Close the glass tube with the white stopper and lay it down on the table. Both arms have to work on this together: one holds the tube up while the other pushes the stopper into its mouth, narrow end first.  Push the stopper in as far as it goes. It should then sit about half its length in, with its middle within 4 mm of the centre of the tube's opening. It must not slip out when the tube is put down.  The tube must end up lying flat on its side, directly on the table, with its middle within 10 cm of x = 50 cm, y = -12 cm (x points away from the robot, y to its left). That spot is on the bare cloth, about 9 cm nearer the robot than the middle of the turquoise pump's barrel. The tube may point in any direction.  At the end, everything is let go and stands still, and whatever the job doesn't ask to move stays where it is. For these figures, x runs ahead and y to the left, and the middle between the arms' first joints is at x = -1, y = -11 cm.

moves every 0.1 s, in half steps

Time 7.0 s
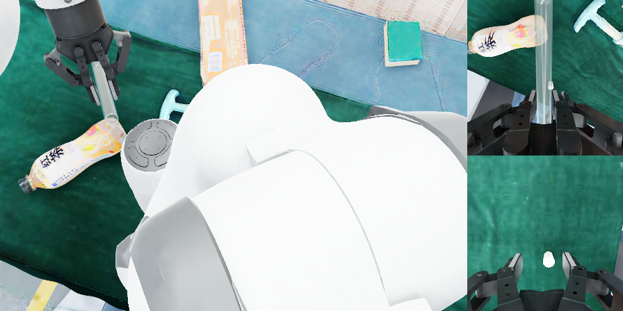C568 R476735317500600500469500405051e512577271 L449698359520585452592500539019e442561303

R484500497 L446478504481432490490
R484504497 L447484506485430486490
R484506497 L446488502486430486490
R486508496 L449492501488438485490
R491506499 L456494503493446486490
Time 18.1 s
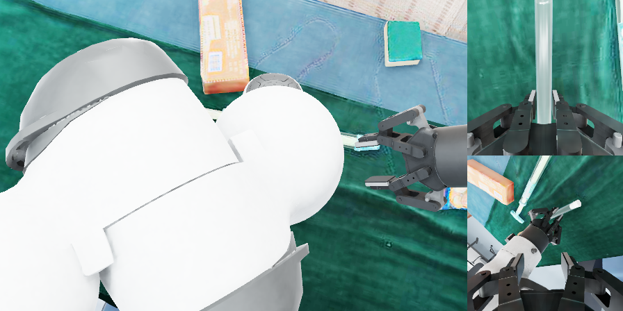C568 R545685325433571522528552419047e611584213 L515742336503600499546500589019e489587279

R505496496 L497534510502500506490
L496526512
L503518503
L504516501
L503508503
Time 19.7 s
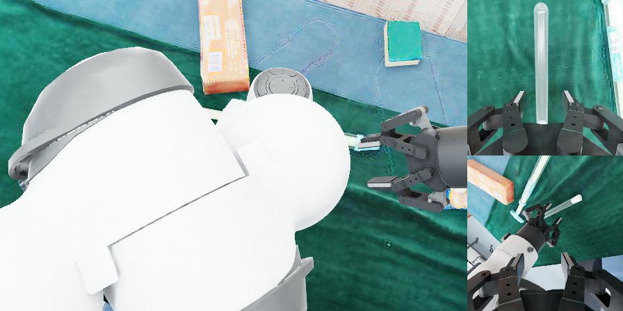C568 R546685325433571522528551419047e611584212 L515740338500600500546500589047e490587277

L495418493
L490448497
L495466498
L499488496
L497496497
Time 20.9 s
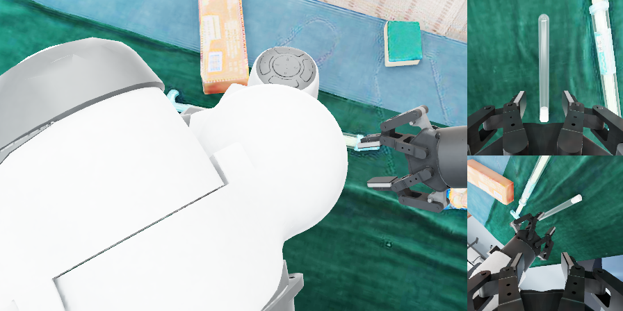C568 R546685325433571522528551419047e611584212 L515727337500600500546500589047e487577272

hold
hold
hold
hold
hold
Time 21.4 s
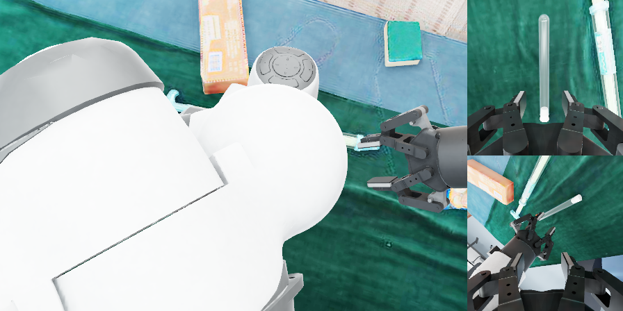C568 R546685325433571522528551419047e611584212 L514727337500600500546500589047e487577272

hold
hold
hold
hold
hold
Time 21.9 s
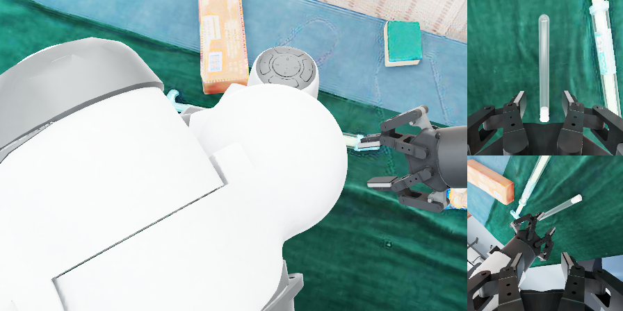C568 R546685325433571522528551419047e611584212 L514727337500600500546500589047e487577272

done
